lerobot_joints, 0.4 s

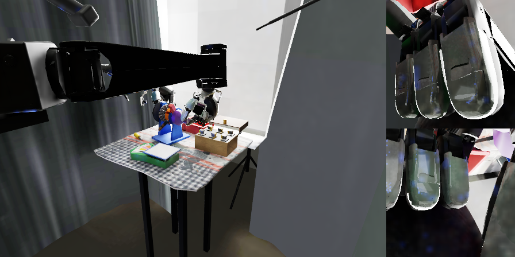R joints -3 -90 102 -1 -57 -14, 482 -30 110, -21 91 -35, -70 11 71, 23, tips 52 97 65, 58 51 72, 21 78 1, 33 77 -15, 45 76 -30. L joints 11 -75 106 -49 29 82, 552 145 110, -28 -79 -55, 96 -18 -22, 27, tips 30 -106 68, 31 -58 75, 12 -85 1, 27 -83 -11, 43 -81 -24. Camera -200 -564 416, 75 55 -37, 59 -81 0
{"right_j1.pos": -3.2, "right_j2.pos": -90.4, "right_j3.pos": 101.5, "right_j4.pos": -1.2, "right_j5.pos": -56.9, "right_j6.pos": -14.4, "right_grip.pos": 24, "right_thumb_x.pos": 52.3, "right_thumb_y.pos": 97.0, "right_thumb_z.pos": 64.9, "right_index_x.pos": 57.9, "right_index_y.pos": 51.5, "right_index_z.pos": 71.8, "right_middle_x.pos": 21.4, "right_middle_y.pos": 78.4, "right_middle_z.pos": 1.3, "right_ring_x.pos": 33.1, "right_ring_y.pos": 76.6, "right_ring_z.pos": -14.6, "right_little_x.pos": 45.5, "right_little_y.pos": 76.0, "right_little_z.pos": -30.3, "left_j1.pos": 11.3, "left_j2.pos": -75.5, "left_j3.pos": 105.6, "left_j4.pos": -49.4, "left_j5.pos": 28.6, "left_j6.pos": 81.7, "left_grip.pos": 27, "left_thumb_x.pos": 30.0, "left_thumb_y.pos": -105.9, "left_thumb_z.pos": 67.7, "left_index_x.pos": 31.0, "left_index_y.pos": -57.8, "left_index_z.pos": 75.1, "left_middle_x.pos": 11.7, "left_middle_y.pos": -84.8, "left_middle_z.pos": 1.1, "left_ring_x.pos": 27.5, "left_ring_y.pos": -83.1, "left_ring_z.pos": -11.3, "left_little_x.pos": 43.3, "left_little_y.pos": -81.2, "left_little_z.pos": -23.8}

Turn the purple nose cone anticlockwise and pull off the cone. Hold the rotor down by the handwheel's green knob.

{"right_j1.pos": -3.2, "right_j2.pos": -90.6, "right_j3.pos": 101.9, "right_j4.pos": -0.9, "right_j5.pos": -56.9, "right_j6.pos": -14.8, "right_grip.pos": 0, "right_thumb_x.pos": 52.3, "right_thumb_y.pos": 97.7, "right_thumb_z.pos": 65.1, "right_index_x.pos": 58.0, "right_index_y.pos": 50.9, "right_index_z.pos": 72.0, "right_middle_x.pos": 21.4, "right_middle_y.pos": 78.4, "right_middle_z.pos": 1.3, "right_ring_x.pos": 33.1, "right_ring_y.pos": 76.6, "right_ring_z.pos": -14.6, "right_little_x.pos": 45.5, "right_little_y.pos": 76.0, "right_little_z.pos": -30.3, "left_j1.pos": 11.2, "left_j2.pos": -75.1, "left_j3.pos": 104.5, "left_j4.pos": -49.0, "left_j5.pos": 27.2, "left_j6.pos": 81.6, "left_grip.pos": 0, "left_thumb_x.pos": 30.2, "left_thumb_y.pos": -99.7, "left_thumb_z.pos": 66.2, "left_index_x.pos": 30.7, "left_index_y.pos": -62.4, "left_index_z.pos": 73.5, "left_middle_x.pos": 11.7, "left_middle_y.pos": -84.8, "left_middle_z.pos": 1.1, "left_ring_x.pos": 27.5, "left_ring_y.pos": -83.1, "left_ring_z.pos": -11.3, "left_little_x.pos": 43.3, "left_little_y.pos": -81.2, "left_little_z.pos": -23.8}
